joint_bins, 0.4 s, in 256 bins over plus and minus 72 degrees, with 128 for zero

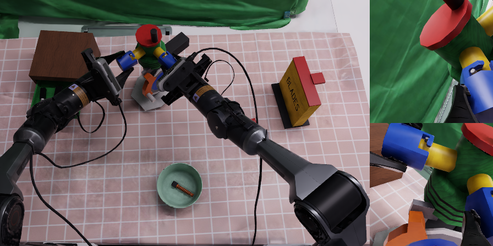R joints 35 104 -71 14 -11 -36, 444 28 211, 78 54 -32, 63 -69 36, 35. L joints -5 94 -53 63 -39 -3, 445 141 212, 75 -62 -24, -57 -42 -71, 35. Camera 10 -3 912, 37 -1 -93, 1 -100 1

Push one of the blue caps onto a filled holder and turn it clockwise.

123 128 127 49 126 227 0 128 128 128 128 128 128 0
